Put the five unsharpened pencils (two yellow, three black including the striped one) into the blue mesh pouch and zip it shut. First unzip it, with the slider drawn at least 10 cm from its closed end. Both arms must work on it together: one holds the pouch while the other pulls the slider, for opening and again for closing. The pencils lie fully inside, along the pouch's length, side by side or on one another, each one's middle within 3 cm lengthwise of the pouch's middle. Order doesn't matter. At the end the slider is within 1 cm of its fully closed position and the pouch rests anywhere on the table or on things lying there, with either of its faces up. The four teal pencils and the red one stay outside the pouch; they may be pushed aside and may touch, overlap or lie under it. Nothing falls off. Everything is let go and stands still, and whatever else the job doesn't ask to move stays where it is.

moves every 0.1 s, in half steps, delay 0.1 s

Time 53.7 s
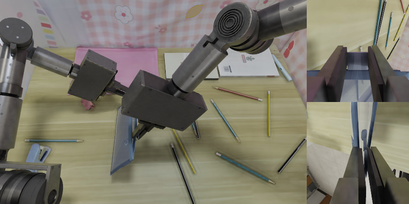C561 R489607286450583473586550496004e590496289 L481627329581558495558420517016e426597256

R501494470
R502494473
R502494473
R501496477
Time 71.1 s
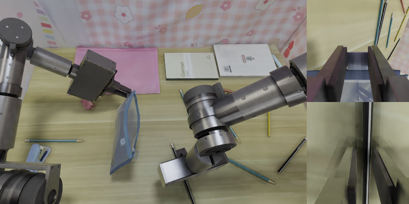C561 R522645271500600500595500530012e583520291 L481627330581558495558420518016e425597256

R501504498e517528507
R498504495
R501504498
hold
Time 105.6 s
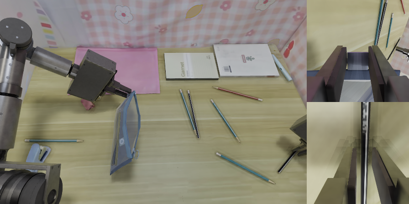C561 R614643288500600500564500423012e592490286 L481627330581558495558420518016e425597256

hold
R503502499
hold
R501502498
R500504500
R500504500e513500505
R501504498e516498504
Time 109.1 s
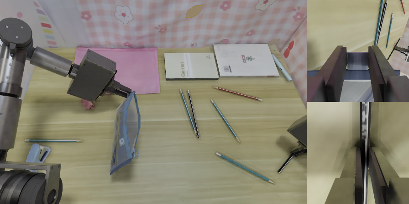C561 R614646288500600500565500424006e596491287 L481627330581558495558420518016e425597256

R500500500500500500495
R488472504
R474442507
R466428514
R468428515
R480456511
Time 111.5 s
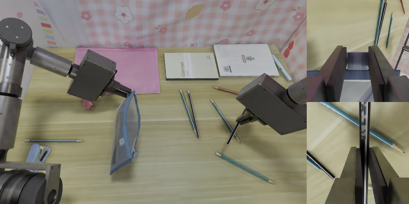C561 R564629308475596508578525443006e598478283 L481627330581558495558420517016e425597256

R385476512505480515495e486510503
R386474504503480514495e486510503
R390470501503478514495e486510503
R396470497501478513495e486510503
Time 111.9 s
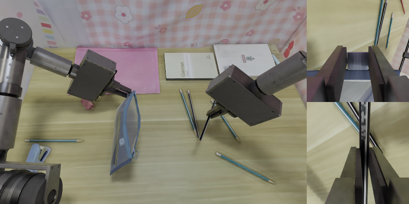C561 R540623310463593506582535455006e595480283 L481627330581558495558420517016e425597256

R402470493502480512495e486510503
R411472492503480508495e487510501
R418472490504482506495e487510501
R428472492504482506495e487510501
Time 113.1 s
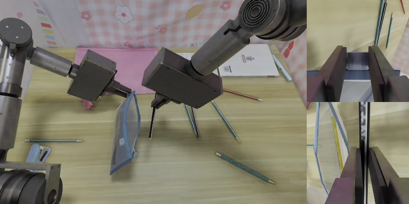C561 R500608309456590501589544486006e588485284 L481627330581558495558420517016e425597256

R480488518510496497495e493506501
R482488518509498499495e494506500
R486490518507500499495e494506500
R489492517505500498495e494506500
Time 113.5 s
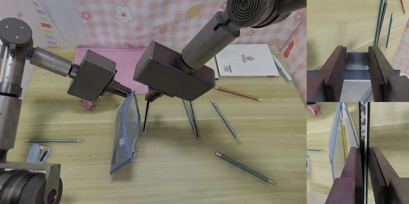C561 R496606313457590506590543490006e587486284 L481627330581558495558420517016e425597256

R490494513505500498495e496504500
R494496510e496504500
R496498505e498502499
Re500500500
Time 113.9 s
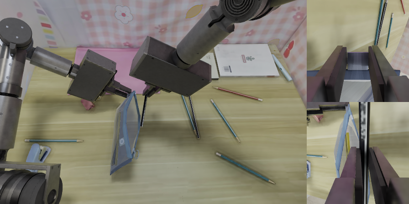C561 R495605316458591509590542491006e586487284 L481627330581558495558420517016e425597256

hold
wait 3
R493506491504502502495
R488512482506502502495
R487516478506502502495
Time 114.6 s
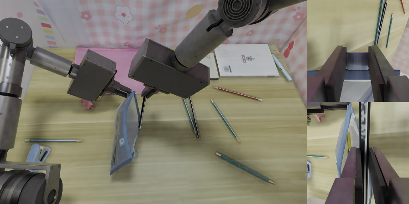C561 R494606315458590510590543491006e585487284 L481627330581558495558420517016e425597256

R487514480506504502495
R488514476506502502495
R489512480
R489512478
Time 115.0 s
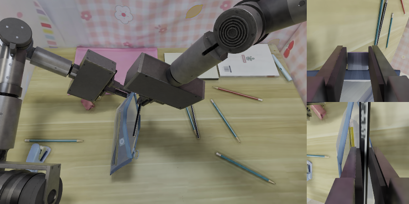C561 R491609310456589514589545491006e581486281 L481627330581558495558420517016e425597256

R490512477502502501495
R489514474
R489512474
R489510478
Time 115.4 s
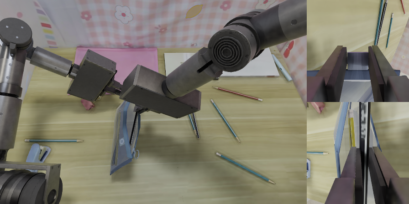C561 R489611306456588516588546491006e577486279 L481627330581558495558420517016e425597256

R490512481
R489514478
R488514476
R488514476
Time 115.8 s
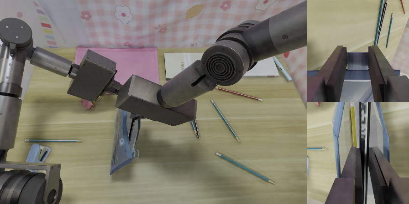C561 R487613302456588516588546491006e574486278 L481627330581558495558420517016e425597256

R493510486
R491514490
R487520490
R483522489
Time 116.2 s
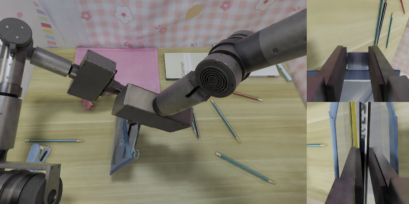C561 R485616299456588516588546491006e571488276 L481627330581558495558420517016e425597256

R490514492
R491514494492494499495
R491516496485488500495
R492512503477486504495e571582570
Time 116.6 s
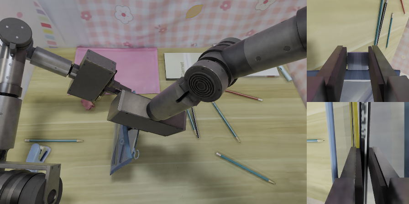C561 R482619297456589511589545492006e570493278 L481627330581558495558420517016e426597256

R497508507473484504495e575596569
R499506508481494503514
R499504502493502501506
hold
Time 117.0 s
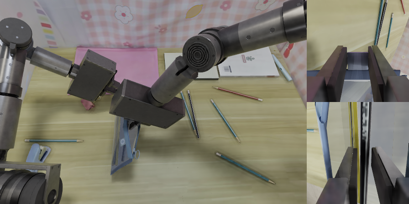C561 R482621298455589496589545494013e581506288 L481627330581558495558420518016e426597256

hold
hold
hold
hold
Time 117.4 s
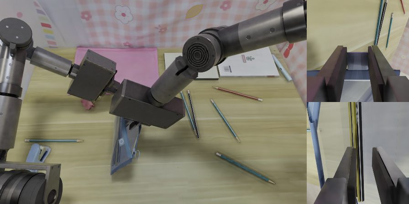C561 R482621298455589496589545493012e581505288 L481627330581558495558420517016e426597256

R518474520
R535450542503502499500
R543440558506504496500
R543440558507504494500
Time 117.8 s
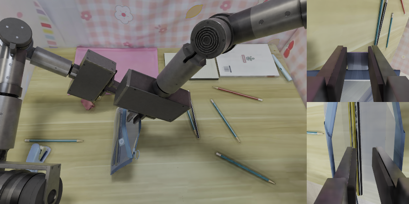C561 R486615303456590496589544493012e584501289 L481627330581558495558420517016e426597256

R541438560507504494500
R542438560507504494500
R524464538505504498500
R507488516
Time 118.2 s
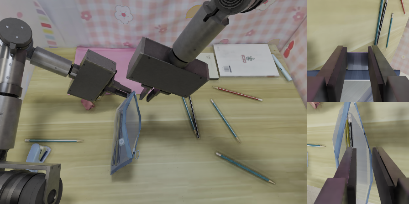C561 R494604314459591501591541493012e589493288 L481627330581558495558420517016e426597256

hold
hold
hold
hold
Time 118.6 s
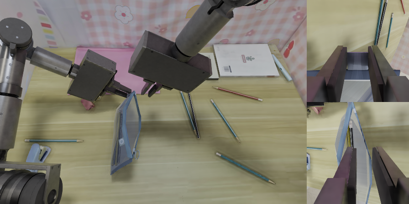C561 R495603315459591502591541493012e590491288 L481627330581558495558420517016e426597256

hold
hold
R545546505502494486500e496516505
R651640516504480452500e487550512
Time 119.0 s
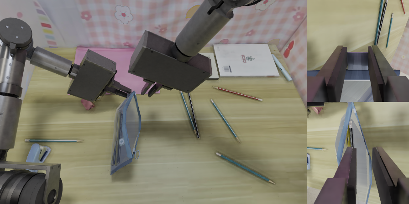C561 R496604315461592502592539493012e590493288 L481627330581558495558420517016e426597256

R736694524503472428500e481578516
R702650517501478440500e484570513
R591566504500490474500e493534506
R515514500
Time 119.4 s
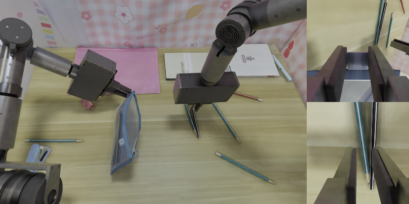C561 R534634319499600501600501509012e587503290 L481627330581558495558420517016e426597256

hold
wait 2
R504518512e493518501
R507550535e482548501
R508558540e478556500
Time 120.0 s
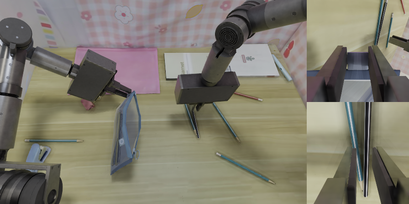C561 R535637321500600501600500510012e586506290 L481627330581558495558420517016e426597256

R505534519e487532499
R501510503
hold
hold
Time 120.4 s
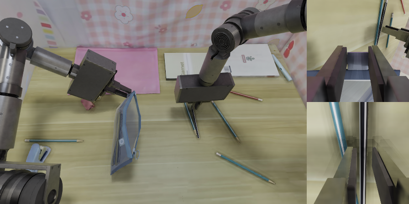C561 R535642325500600501600500509012e584512290 L481627330581558495558420517016e426597256

hold
R502502501
hold
R502504501
R502504501
hold
R500504500
R500506500e509512506
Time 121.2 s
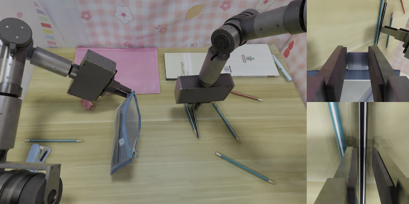C561 R536643325500600501600500509012e584512291 L481627330581558495558420517016e426597256

R500504500e510512506
R499504497
R498504499
R500504500
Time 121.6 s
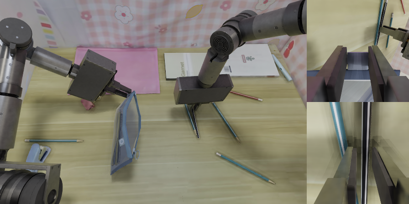C561 R535644325500600501599500510012e585514291 L481627330581558495558420517016e426597256

R500504500
R500504500
hold
R500504500
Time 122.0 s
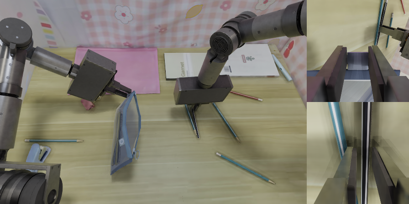C561 R535645325500600501600500510012e585515291 L481627330581558495558420517016e426597256

R500500500
R500500500
R500498500
hold
R502500501500500500489
R500500500500500500489
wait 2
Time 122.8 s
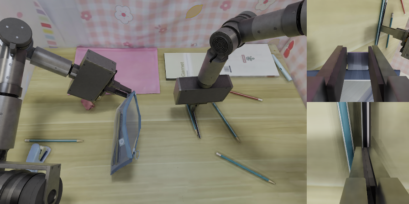C561 R535645325500600501600500510000e585515291 L481627330581558495558420517016e426597256

hold
R502476501
R500450500
R498462504
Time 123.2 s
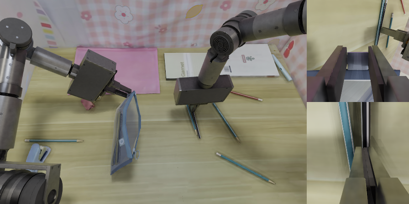C561 R535642324500600500599500510000e585513291 L481627330581558495558420517016e426597256

R500486504
hold
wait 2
R500500500500500500514
R500500500500500500511
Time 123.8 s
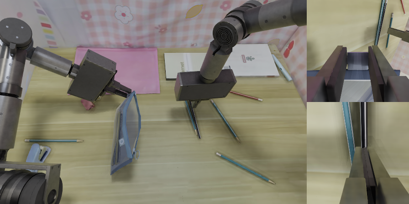C561 R535639325500600501599500510004e586510291 L481627330581558495558420517016e426597256

hold
hold
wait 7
R496492488e503490499
R491474464e507472499
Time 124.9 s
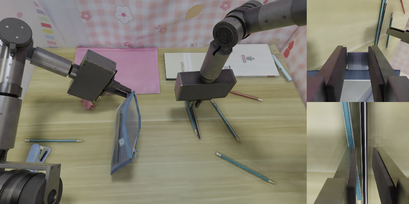C561 R535639324500600501599500510012e586509291 L481627330581558495558420517016e426597256

R491468459e510466497
R493480480e505480498
R499494497
hold
